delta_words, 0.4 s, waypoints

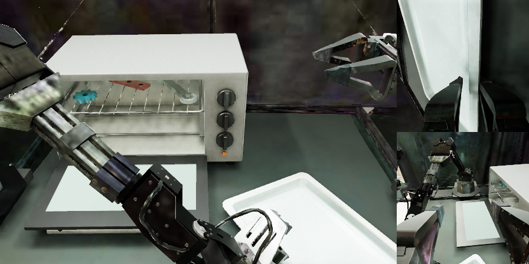R 175 186 454, -100 -5 5, 4 2 100, 60. L 127 492 360, 65 67 36, -59 74 -30, 16. Camera 510, -1 55 84, 100 1 0

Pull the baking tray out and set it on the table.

R right 0 L left 13 up 11 near 8 tipnear 2 ccw 1 open 5
